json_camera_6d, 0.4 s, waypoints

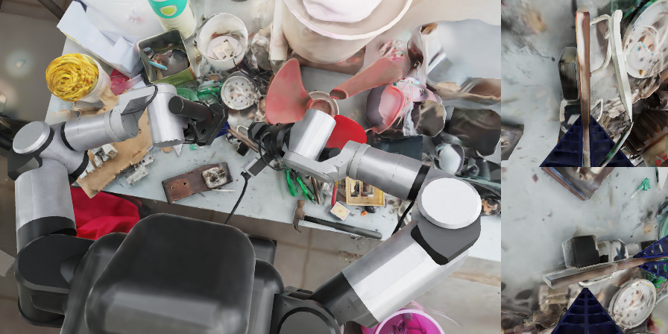R 10 -80 876, -41 -5 91, -72 -60 -35, 0. L -69 -111 883, 36 -4 93, 56 -79 -25, 8. Camera 932, 0 -11 -99
{"right": {"position": [0.010, -0.080, 0.876], "rotation": [-0.561, 0.802, -0.204, -0.722, -0.595, -0.354], "gripper": 0.000}, "left": {"position": [-0.069, -0.111, 0.883], "rotation": [-0.749, -0.609, 0.259, 0.558, -0.792, -0.249], "gripper": 0.008}}

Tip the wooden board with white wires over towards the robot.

{"right": {"position": [0.006, -0.076, 0.878], "rotation": [-0.559, 0.803, -0.206, -0.723, -0.594, -0.353], "gripper": 0.000}, "left": {"position": [-0.066, -0.112, 0.884], "rotation": [-0.743, -0.616, 0.262, 0.562, -0.787, -0.256], "gripper": 0.000}}
